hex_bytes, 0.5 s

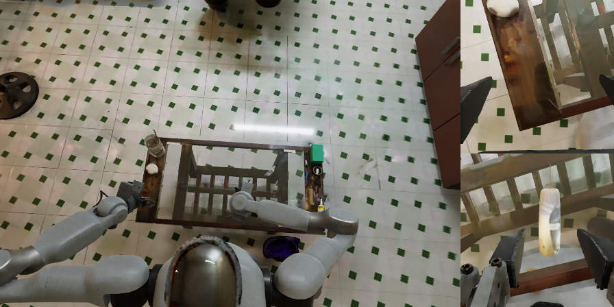R 67 1410 275, 5 99 16, 94 1 -33, 51. L -357 1300 300, 13 91 40, 95 1 -33, 98. Camera 1473, 1 93 36, 100 -1 0

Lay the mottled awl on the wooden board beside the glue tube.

8158087FF8008008007D9800800800800800800004
